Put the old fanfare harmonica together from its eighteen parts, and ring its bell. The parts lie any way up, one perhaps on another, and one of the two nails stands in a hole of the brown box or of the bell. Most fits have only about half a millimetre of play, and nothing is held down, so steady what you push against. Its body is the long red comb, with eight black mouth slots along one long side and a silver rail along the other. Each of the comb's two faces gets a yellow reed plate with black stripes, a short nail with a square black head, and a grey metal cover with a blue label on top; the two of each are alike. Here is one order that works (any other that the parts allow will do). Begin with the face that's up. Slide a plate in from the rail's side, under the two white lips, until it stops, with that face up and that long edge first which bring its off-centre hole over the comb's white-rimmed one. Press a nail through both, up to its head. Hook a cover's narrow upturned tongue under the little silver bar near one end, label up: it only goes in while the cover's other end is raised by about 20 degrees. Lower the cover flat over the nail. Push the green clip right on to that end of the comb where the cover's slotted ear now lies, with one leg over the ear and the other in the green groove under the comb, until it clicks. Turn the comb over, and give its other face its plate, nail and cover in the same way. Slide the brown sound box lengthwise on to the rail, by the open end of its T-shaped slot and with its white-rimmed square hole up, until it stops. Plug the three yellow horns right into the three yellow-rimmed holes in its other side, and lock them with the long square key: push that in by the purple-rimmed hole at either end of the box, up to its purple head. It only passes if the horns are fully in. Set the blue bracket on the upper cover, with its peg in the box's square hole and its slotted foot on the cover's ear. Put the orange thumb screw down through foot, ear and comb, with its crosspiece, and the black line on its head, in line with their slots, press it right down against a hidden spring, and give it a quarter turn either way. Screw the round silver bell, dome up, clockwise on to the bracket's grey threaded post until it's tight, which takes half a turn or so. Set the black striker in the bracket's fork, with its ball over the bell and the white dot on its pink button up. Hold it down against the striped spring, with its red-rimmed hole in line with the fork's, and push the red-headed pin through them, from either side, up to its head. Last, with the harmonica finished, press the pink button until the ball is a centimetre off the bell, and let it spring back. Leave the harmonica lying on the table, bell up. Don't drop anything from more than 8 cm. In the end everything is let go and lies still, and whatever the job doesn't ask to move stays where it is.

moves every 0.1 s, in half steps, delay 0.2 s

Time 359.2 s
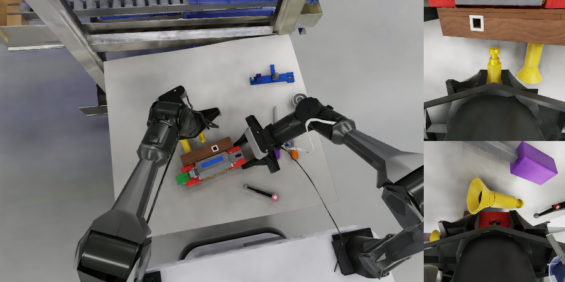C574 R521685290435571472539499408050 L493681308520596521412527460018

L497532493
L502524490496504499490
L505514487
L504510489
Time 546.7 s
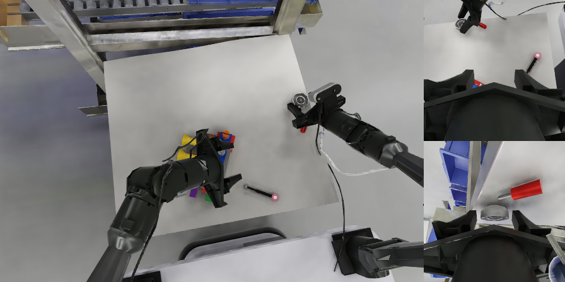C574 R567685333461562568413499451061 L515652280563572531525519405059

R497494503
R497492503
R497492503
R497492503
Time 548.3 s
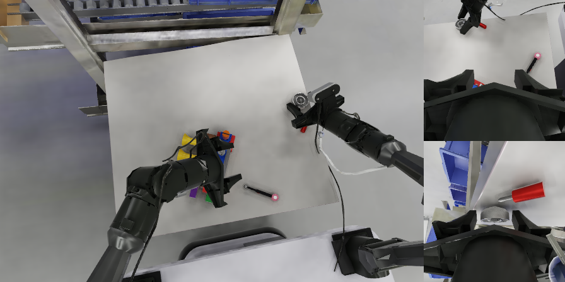C574 R566686334461562568413500451061 L515652280563572531525519405059

R500500500500500500460
R500500500500500500460
R500500500500500500460
hold
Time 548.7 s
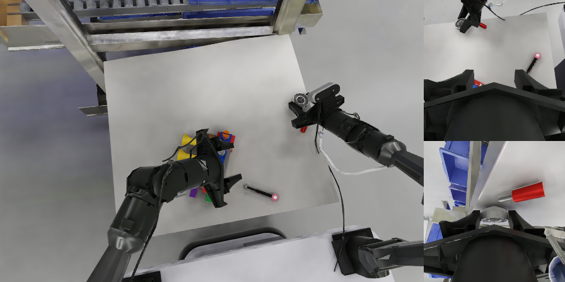C574 R566686334461562568413500451048 L515652280563572531525519405059

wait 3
R504472499499504504490 L500502500
R508442500498506508490 L500504502
R497436495498512520490 L500504502
R490446492496516530490
R479462485492518537490
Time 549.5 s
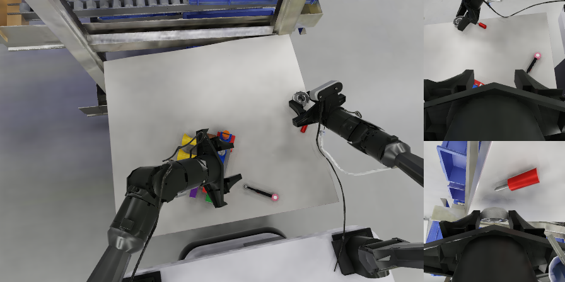C574 R565679333458560569413495451048 L515652281563572531525518405059

R464470476489516543490
R449474469488512547490
R444474466488510548490
R442472465488510548490
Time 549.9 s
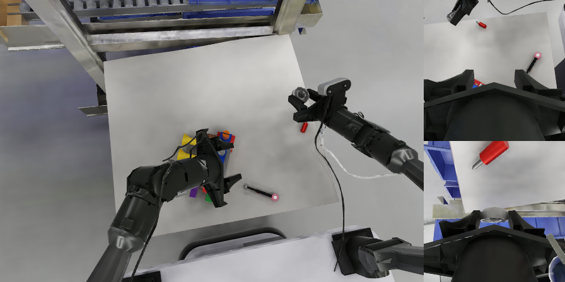C574 R560673331453553570412475460048 L515652281563572531526518405059

R440470463488508548490
R439470460488508548490
R439470458487506550490
R440468456487506550490
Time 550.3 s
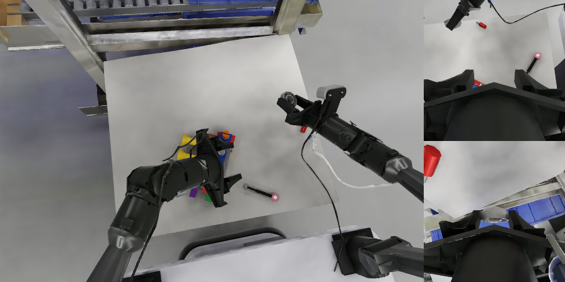C574 R550668325444544570420451466048 L515652281563572531526518405059

R442466455485504550490
R443466451486504548490
R445466449486504548490
R446468446486504548490
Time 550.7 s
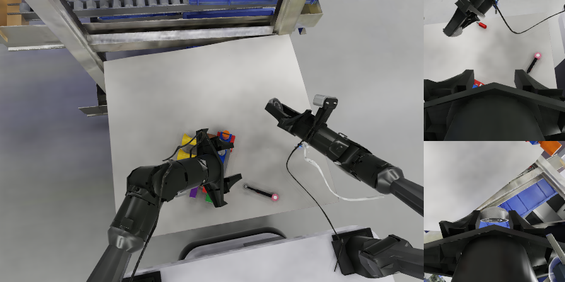C574 R540664318436535568434429474048 L515652281563571531526518405059

R448468446486504548490
R453468441484504548490
R456470437484502548490
R458474430482502545490
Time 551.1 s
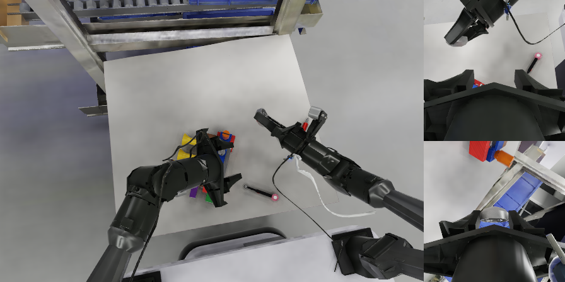C574 R531661309430525567453413484048 L515652281563571531526518405059

R461476426482500545490
R474482448489500530490
R481486453491500525490
R481488455493498521490
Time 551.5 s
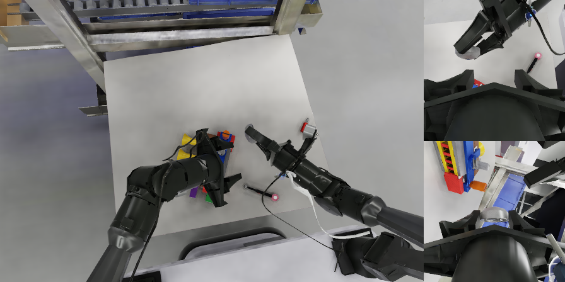C574 R524659297426518565474404496048 L515652281563572531526518405059

R480490451491498521490
R487492466497498514490
R490492471500496510490
R491494476503496507490
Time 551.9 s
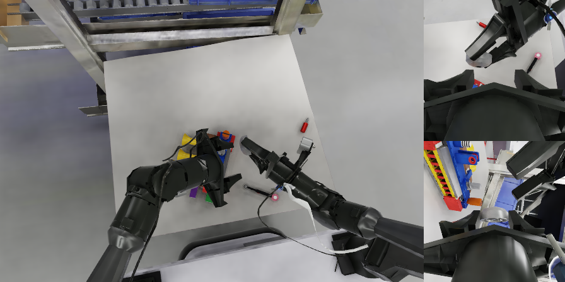C574 R521658290425515564483402503048 L515652281563572531526518405059

R489494473503494507490
R491494476503494505490
R492496478503494505490
R492496478503496505490
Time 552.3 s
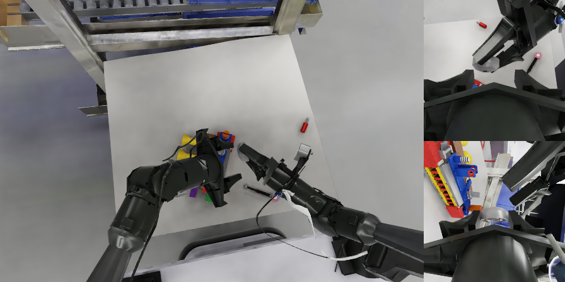C574 R520658287424515563486401506048 L515652281563572531526518405059

R492496478503496505490
R492496480503496505490
R495496487505496503490
R496494491508496502490
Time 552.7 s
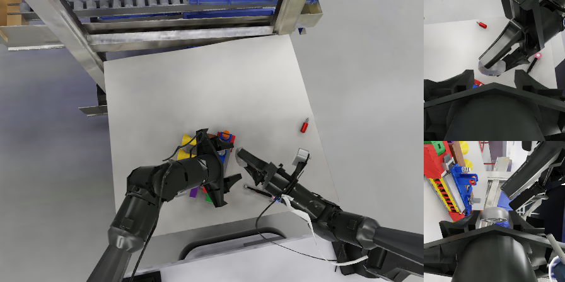C574 R519658284423515562488401508048 L515652281563572531526518405059

R497494493508496502490
R497496493508496500490
R497496495506496499490
R497496495506496499490
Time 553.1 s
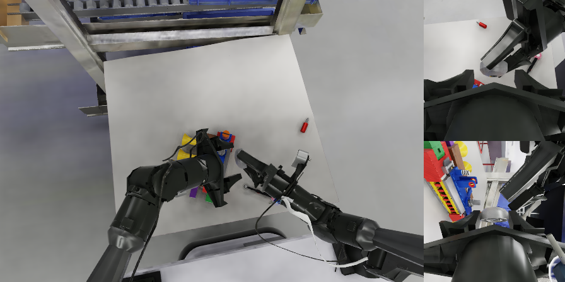C574 R519658284423514562488401508048 L515652281563572531526518405059

R497498495506496499490
R497498495506496499490
R499500496
R498504498
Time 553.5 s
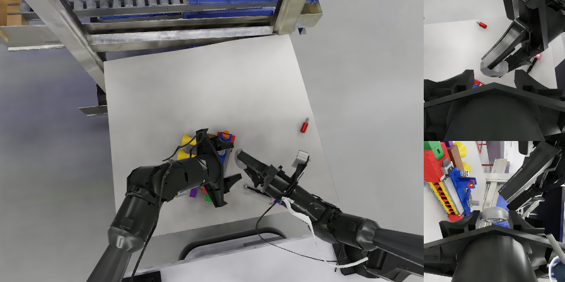C574 R518657283422512562489401505048 L515652281563572531526518405059

R500506500
R500504502
R500504500
R500504502
